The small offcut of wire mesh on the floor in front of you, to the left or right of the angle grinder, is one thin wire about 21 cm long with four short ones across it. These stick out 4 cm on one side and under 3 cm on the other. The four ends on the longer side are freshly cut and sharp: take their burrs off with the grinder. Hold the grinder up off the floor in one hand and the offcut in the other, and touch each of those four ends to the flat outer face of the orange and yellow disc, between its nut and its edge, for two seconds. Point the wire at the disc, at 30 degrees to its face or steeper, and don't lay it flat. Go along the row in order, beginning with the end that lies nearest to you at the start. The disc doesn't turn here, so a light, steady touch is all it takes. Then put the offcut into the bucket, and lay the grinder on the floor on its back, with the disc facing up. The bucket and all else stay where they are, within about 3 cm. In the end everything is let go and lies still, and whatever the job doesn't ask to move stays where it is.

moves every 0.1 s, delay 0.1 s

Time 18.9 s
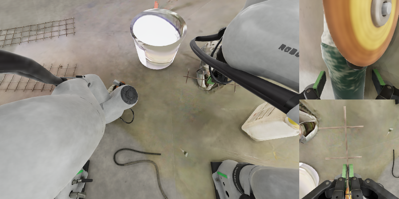C567 R555606314500600499473499404002e586519200 L438677315448583520581555481086e454530232

hold
L499499499500499500460
L499499499500499500460
L499499499500499500460
L499499499500499500460
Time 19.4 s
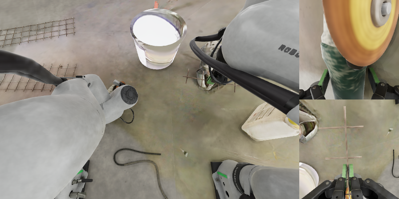C567 R555606314500600499474499404002e586519200 L438677315448583520581555482070e454530232

L501500498500500500460
L501500498500500500460
L502500498500500500460
L501500498
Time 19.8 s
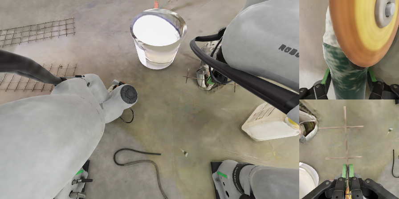C567 R555606314500600499474499404002e586519200 L437677316448583520581555482067e454530232

L501500498
L501500498
L501500498
L501500498
L501500498
R494497500497505505498 L502489498499500496490
R488495499494511510498 L502477498498500491490
R483493498490516514498 L510465497496500484490
R480491498488519515498 L518456498493500478490
R484492498489514511498 L516467498492500481490
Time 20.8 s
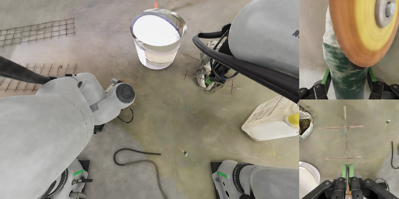C567 R552605314488599495463491407002e587519201 L440670315456587521586548483067e445524230

R484491498488514511498 L523474493490501481490e434471510
R483490497487515512498 L529477492490501481490
R485490497488513510498 L528478498494502484490
R485489498488514511498 L534473503496502484490
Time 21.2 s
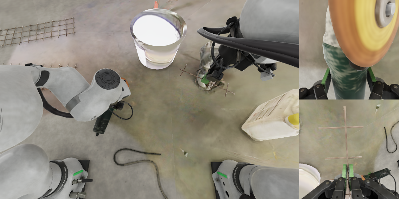C567 R548604313476597490453479414002e588518204 L448665309475596509594526480067e428516231

R483488498488515512498 L536467507498502483490
R485489498489513511498 L530466512500502486490
R485488498488513511498 L532462514501502485490
R485488497487514512498 L535458515501502483490
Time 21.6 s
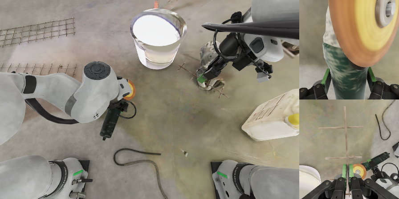C567 R544602313464592487446468422002e589517206 L458662304492600501598508479067e422515230

R486489498488513511498 L531458517502502485490
R486488498488514512498 L534454517503502484490
R485488498487515512498 L537451515503501482490
R487490497489512511498 L532453516503501484490
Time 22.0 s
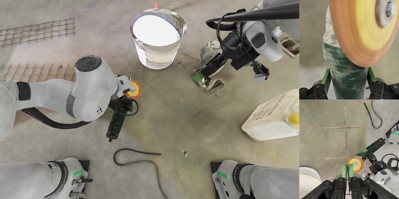C567 R540600313451586485441455433002e590516207 L467658302509600496598491480067e419514229

R487491496488513511498 L536450514503501483490
R486491495488514512498 L539448513502501481490
R488491495489513511498 L535450514503501482490
R488490495488513512498 L538448513503501481490
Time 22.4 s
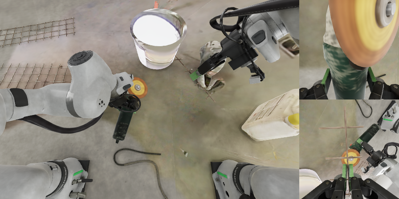C567 R536598313440578485439443445002e590516208 L477652300524597491595474482067e417514227

R487489495488514513498 L541445512502500479490
R488490494489512511498 L536448513503500481490
R487489494489513512498 L539445512502500479490
R486488494488514512498 L542443511502500477490
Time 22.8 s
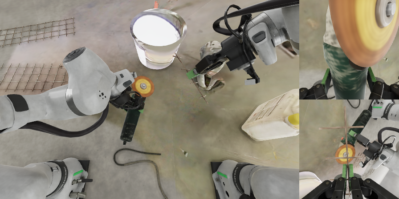C567 R533597314430570487440432458002e590516207 L486647298539591488590459484067e416514226

R488489494490513511498 L538446512502500480490
R487489493490513511498 L541443511502499478490
R485488494490515512498 L544441510501499476490
R487489494491513511498 L539444511502499478490
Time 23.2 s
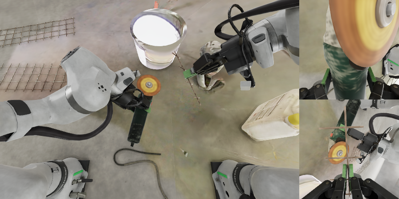C567 R529595313420560490445421472002e591517206 L495641296554583484582444487067e415514226

R483490495490514512498 L529450514503499484490
R479491496489516513498 L519457517505499489490
R472494497490516512498 L513461519505499491490
R470498496491514510498 L511462519505499492490
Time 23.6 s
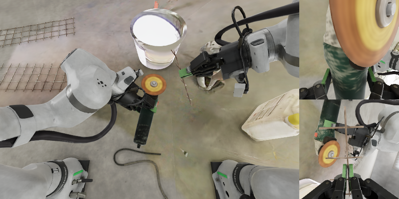C567 R523593313412547497453412488002e591518203 L500638295560578483577438488067e414514226

R471500495493511507498 L511463519505499493490
R479500496495508504498 L511463518505500493490
R483501497496505502498 L510465516505499494490
R485501498497503501498 L506473512504499495490
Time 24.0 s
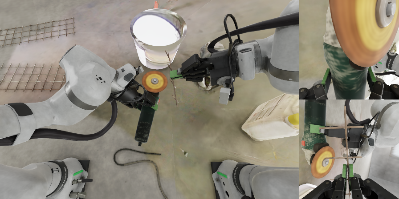C567 R517594312409542502458409496002e592518201 L502633298564576485575435487067e414514225

R485501499e492501498 L501483506503499497490
R485501499e492501500 L498494501
R485502500 L496502499
R487502502 L495506499
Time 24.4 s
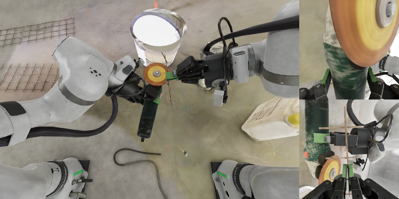C567 R514595311409541503459409496002e591518201 L504627300566574487572433485067e413514222

R488502502 L495507499
R489502503 L497505500
R491501503 L500503501
R492500503 L502501501
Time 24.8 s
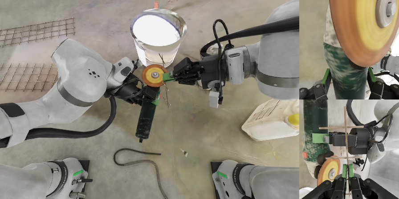C567 R512596310409541503458409497002e591518201 L502629299566574487573433486067e413514222

R493499503 L503500501
R494498503 L503500500
R494498503 L503500501
R494497503 L502500501
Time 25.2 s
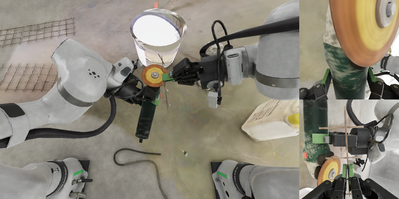C567 R511596310409541503459409497002e590518201 L502629299566574487573433486067e413514222

R495497503 L502500502
R496497503 L501500502
R498498503 L501500502
R500499503 L501500502
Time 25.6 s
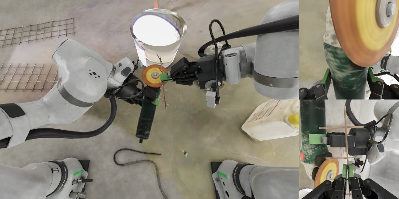C567 R509596310409541503458409498002e590518202 L502629299566574487573433485067e413514222

R501500502
R502500502
hold
hold
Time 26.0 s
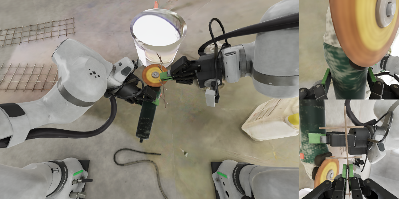C567 R510596311409542503458409498002e590518202 L502628300566574487573433485067e413514222

hold
hold
hold
hold
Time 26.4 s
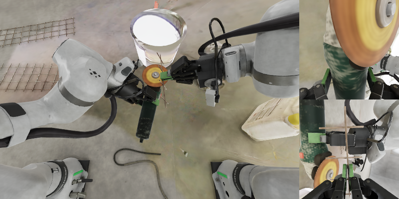C567 R510596311409542503458409498002e590518202 L503629299566574487573433486067e413514222

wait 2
R502504490
R503508483
R503508482
R504509479
R504508479
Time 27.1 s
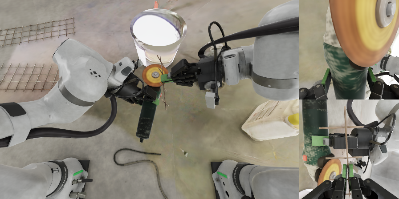C567 R510598309410543503457410499002e590518201 L503629300566574487573433486067e413514222

R503507479
R502506481
R501506485
R500506488503499502498
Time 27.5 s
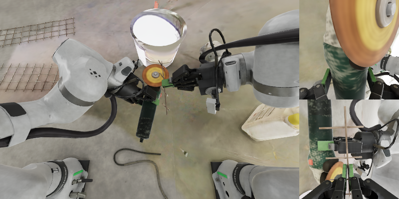C567 R511600307410543503457410500002e590519199 L503629300566574487573433486067e413514222

R500506490503499502498
R499505491503499501498
R499505492502499501498
R499504493
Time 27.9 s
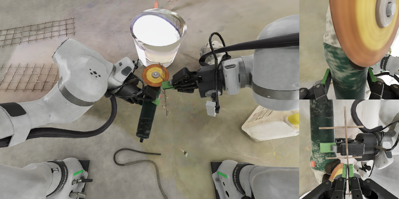C567 R511601306410543503457410500002e590520198 L503629300566574487573433486067e413514222

R500505493503499501498
R500505494503499501498
R500506494503499501498
R499506494
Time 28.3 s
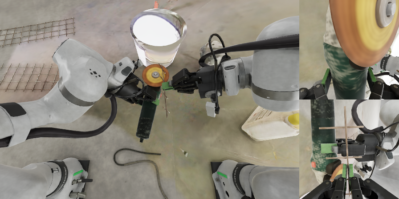C567 R512602305410543503457410500002e590520198 L503629300566574487573433486067e413514222

R499505495
R499505495
R499504495
R499504495
R499504496
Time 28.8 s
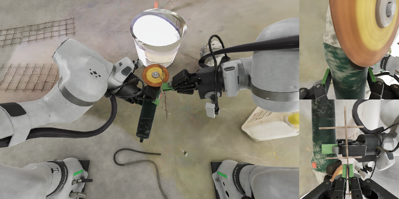C567 R511603305409542503458409499002e590520198 L503629300566574487573433486067e413514222

R500503496
R500502498
hold
hold
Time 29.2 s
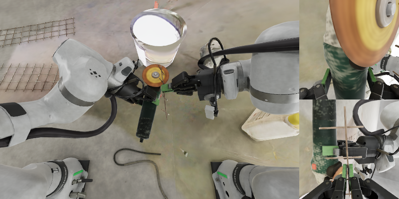C567 R511603304409542503458409497002e590520198 L503629300566574487573433486067e413514222

hold
hold
hold
R501501500
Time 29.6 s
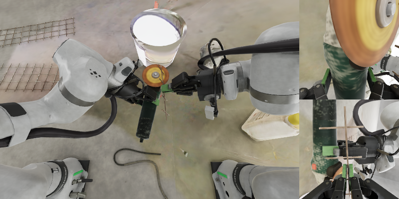C567 R511603304409542503458409497002e590520198 L503629300566574487573433486067e413514222

hold
hold
hold
hold
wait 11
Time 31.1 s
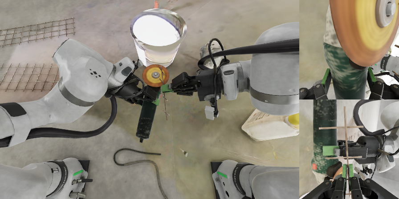C567 R511604304409542504458409497002e591520198 L503629300566574487573433486067e413514222

hold
hold
hold
hold
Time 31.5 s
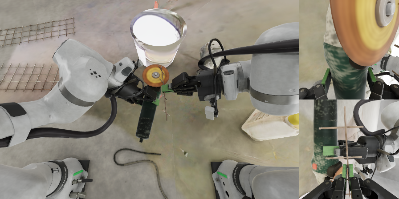C567 R511604304409542504458409497002e591520198 L503629300566574487573433486067e413514222

hold
hold
hold
hold
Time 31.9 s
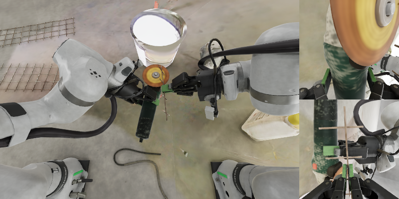C567 R511604304409542504458409497002e591520198 L503629300566574487573433486067e413514222

hold
hold
hold
hold
